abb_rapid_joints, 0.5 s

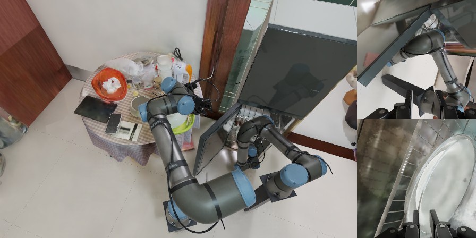R joints -82 -200 -91 58 61 -82, 510 -507 60, 61 -40 -69, 74 -3 67, 17. L joints -83 -79 -99 -107 50 23, 392 53 901, -10 -67 -73, -12 -72 68, 32. Camera -169 366 1786, 53 -14 -84, -25 -97 1
T_ROB_R: MoveAbsJ [-82.4,-199.9,-91.3,58.4,60.5,-81.5], vmax, fine, tool0;
T_ROB_R: g_MoveTo 17.4;
T_ROB_L: MoveAbsJ [-82.6,-79.0,-99.1,-107.2,50.3,22.9], vmax, fine, tool0;
T_ROB_L: g_MoveTo 32.5;

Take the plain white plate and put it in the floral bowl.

T_ROB_R: MoveAbsJ [-76.0,-199.7,-100.2,64.0,56.8,-75.4], vmax, fine, tool0;
T_ROB_R: g_MoveTo 22.0;
T_ROB_L: g_MoveTo 31.9;
